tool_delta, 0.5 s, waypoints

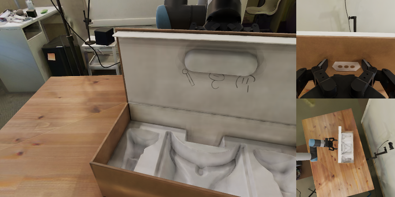R 136 162 334, -24 46 -86, -96 0 27, 85. Camera 411, -3 59 81, 100 5 0

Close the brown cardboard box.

R514501539500500500500
